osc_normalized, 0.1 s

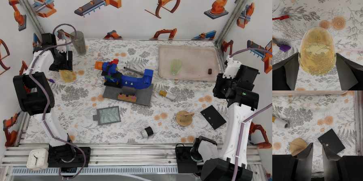R 238 -374 233, 71 -6 -71, -9 -100 0, 17. L 441 378 106, 47 2 -88, 4 -100 0, 68. Camera -172 7 954, 49 -2 -87, -1 -100 2

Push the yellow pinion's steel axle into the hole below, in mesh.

[0.000, 0.000, 0.000, 0.000, 0.000, 0.000, 0.67, 0.069, -0.035, -0.011, -0.001, 0.005, -0.015, 0.43]
